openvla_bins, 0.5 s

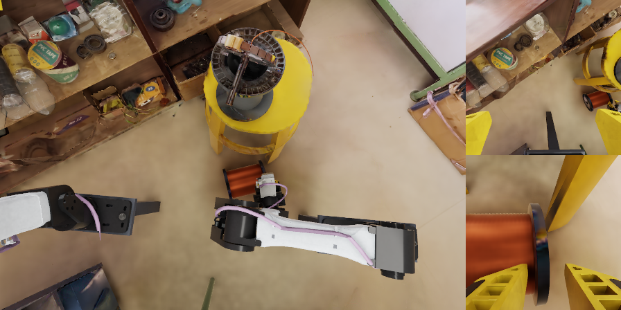R 129 107 899, 4 -59 81, 97 -17 -17, 34. L -346 -196 297, 4 -26 97, 100 7 -2, 94. Camera 1041, 0 -18 -98

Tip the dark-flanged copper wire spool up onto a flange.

123 125 128 125 132 125 0 128 128 128 128 128 128 255
